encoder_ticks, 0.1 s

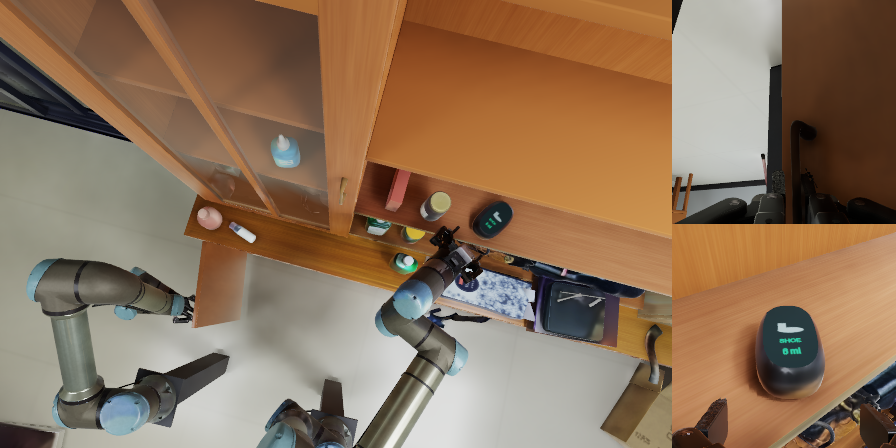R joints 64 -83 95 -155 -100 189, 672 -533 828, 62 -50 -60, -63 -78 0, 87. L joints 99 -30 128 -147 -135 142, 265 291 193, -35 -77 -53, 91 -41 0, 12. Camera 444 -223 1919, 18 4 -98, 22 -98 0
2781,1105,3131,283,907,4194,87,3174,1708,3504,379,507,3667,12

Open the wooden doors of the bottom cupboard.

2781,1105,3131,283,907,4194,87,3208,1689,3461,499,566,3749,12
